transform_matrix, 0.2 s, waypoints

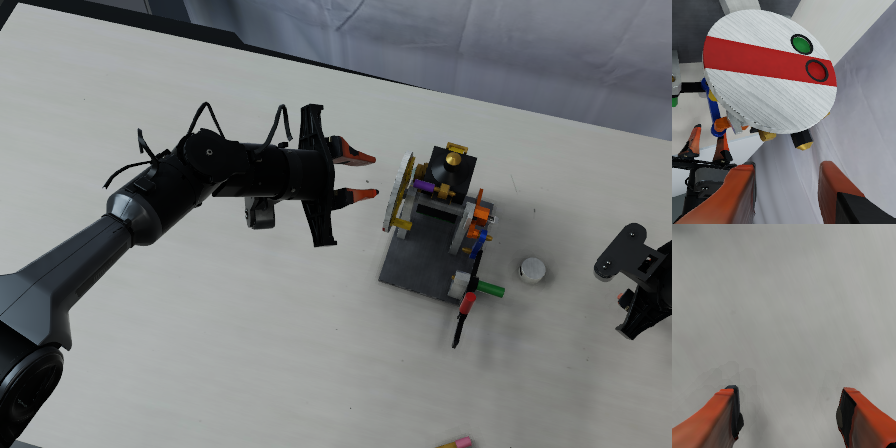R 468 -367 49, 36 4 -93, 84 -46 30, 54. L 450 31 206, 47 -68 -56, 88 32 34, 33. Camera 68 -32 895, 41 10 -91, 25 -97 0
right matrix: 0.415 0.836 0.360 0.468 0.889 -0.457 0.037 -0.367 0.196 0.305 -0.932 0.049; gripper: 0.054
left matrix: 0.048 0.884 0.466 0.450 0.655 0.324 -0.683 0.031 -0.754 0.338 -0.563 0.206; gripper: 0.033

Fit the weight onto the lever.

right matrix: 0.377 0.886 0.271 0.461 0.874 -0.437 0.213 -0.320 0.308 0.156 -0.939 0.052
left matrix: 0.048 0.884 0.465 0.450 0.655 0.324 -0.683 0.031 -0.755 0.337 -0.563 0.206; gripper: 0.034
